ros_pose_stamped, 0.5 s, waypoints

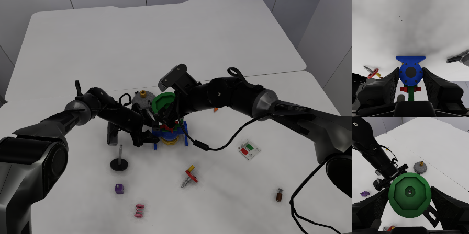R 446 17 168, 48 52 -71, 74 -68 0, 92. L 445 68 44, 2 -64 -76, 100 4 0, 52. Camera 14 44 688, 60 -6 -80, -10 -99 0
right_pose: {position: {x: 0.4458, y: 0.0169, z: 0.1680}, orientation: {x: -0.848, y: -0.371, z: -0.347, w: 0.152}}
right_gripper: {position: 0.0918}
left_pose: {position: {x: 0.4452, y: 0.0684, z: 0.0445}, orientation: {x: 0.651, y: 0.678, z: -0.239, w: 0.246}}
left_gripper: {position: 0.0518}

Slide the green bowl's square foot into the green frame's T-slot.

right_pose: {position: {x: 0.4477, y: 0.0227, z: 0.1945}, orientation: {x: -0.848, y: -0.372, z: -0.346, w: 0.153}}
right_gripper: {position: 0.0996}
left_gripper: {position: 0.0108}
